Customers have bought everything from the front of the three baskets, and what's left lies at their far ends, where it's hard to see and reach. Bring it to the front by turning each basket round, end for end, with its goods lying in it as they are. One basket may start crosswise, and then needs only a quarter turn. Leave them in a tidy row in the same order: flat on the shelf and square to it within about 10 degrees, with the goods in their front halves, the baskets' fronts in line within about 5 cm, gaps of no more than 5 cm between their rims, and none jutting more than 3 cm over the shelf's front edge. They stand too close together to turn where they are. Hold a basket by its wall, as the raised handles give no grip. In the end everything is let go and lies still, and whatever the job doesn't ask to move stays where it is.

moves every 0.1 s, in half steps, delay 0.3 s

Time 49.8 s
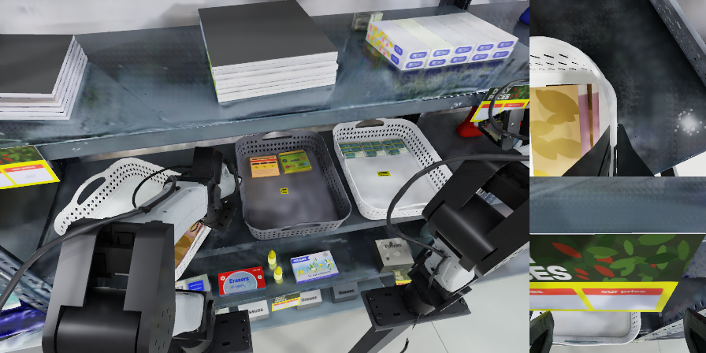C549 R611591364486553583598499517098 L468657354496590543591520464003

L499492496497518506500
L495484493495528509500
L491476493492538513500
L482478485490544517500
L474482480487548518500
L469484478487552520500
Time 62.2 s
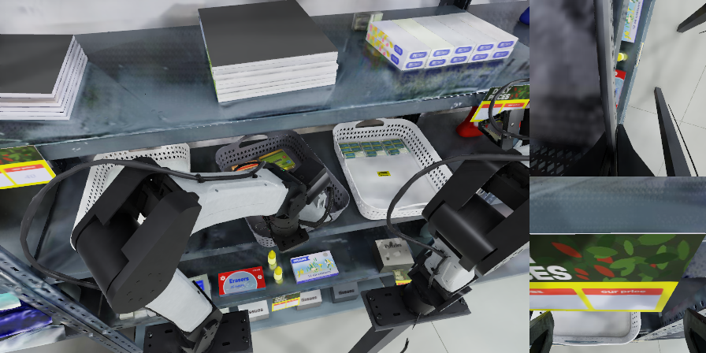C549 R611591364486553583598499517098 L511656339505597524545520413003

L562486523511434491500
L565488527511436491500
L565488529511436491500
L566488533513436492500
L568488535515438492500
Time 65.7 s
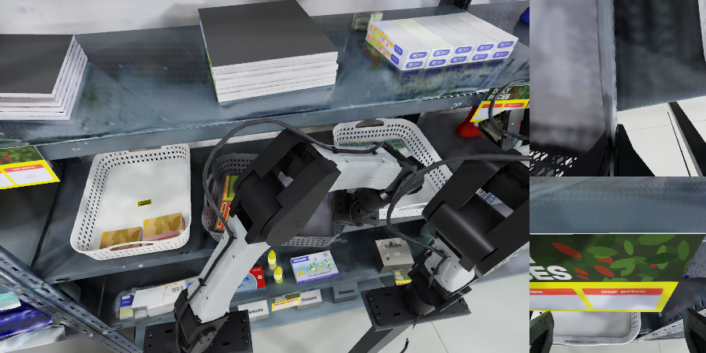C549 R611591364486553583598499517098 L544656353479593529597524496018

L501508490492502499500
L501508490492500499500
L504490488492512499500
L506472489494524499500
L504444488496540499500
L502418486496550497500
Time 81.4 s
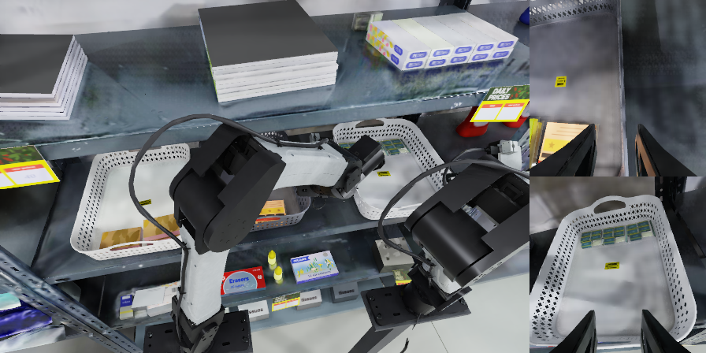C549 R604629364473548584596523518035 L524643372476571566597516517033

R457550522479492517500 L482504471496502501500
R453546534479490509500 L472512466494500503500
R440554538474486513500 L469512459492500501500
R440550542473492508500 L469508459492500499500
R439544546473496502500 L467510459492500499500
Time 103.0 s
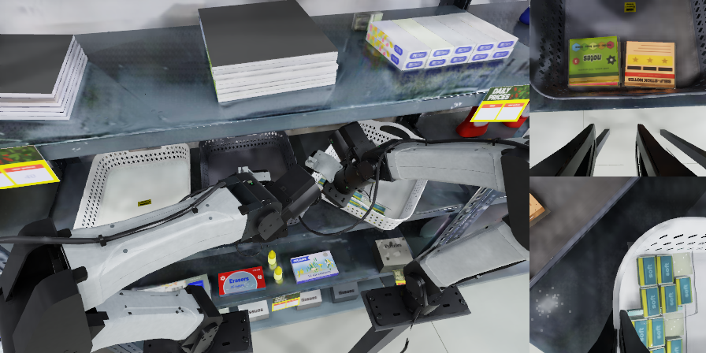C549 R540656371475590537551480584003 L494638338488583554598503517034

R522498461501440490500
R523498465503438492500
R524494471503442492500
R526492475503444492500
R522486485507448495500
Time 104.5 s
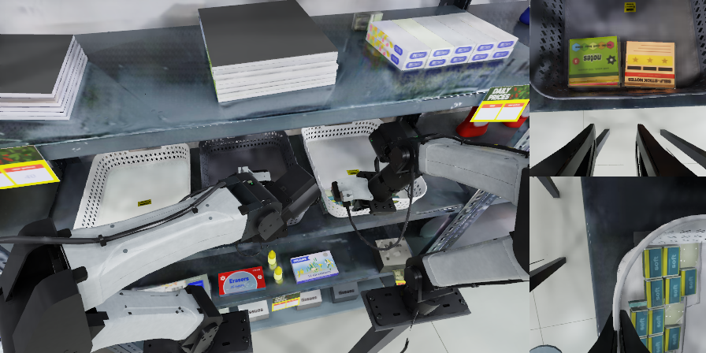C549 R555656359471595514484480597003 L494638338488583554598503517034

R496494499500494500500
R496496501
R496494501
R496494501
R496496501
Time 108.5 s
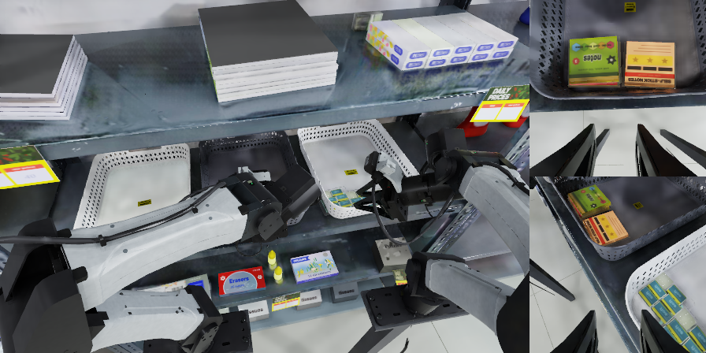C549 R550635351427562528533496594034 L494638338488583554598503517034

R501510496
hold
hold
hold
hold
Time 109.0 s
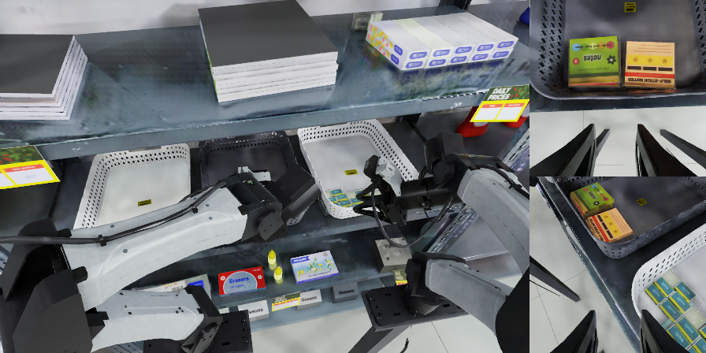C549 R549637350426562527534500594034 L494638338488583554598503517034

hold
hold
hold
hold
hold
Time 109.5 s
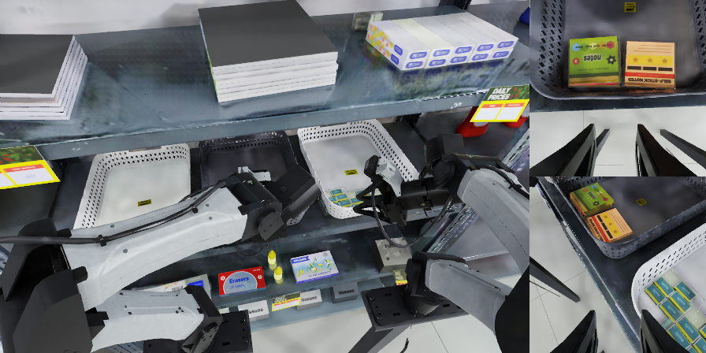C549 R549638350426562527534500594034 L494638338488583554598503517034

hold
hold
hold
hold
hold
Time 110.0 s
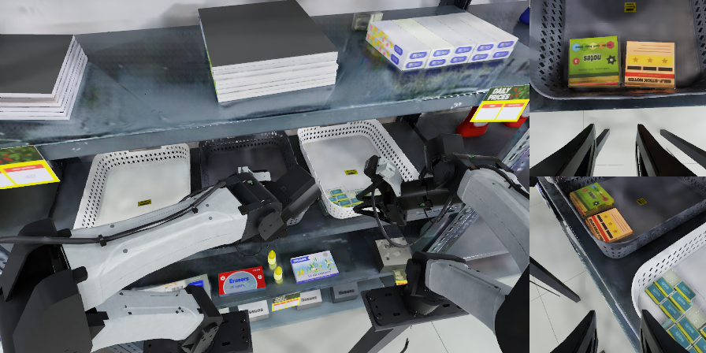C549 R549638350426562527534500594034 L494638338488583554598503517034

done
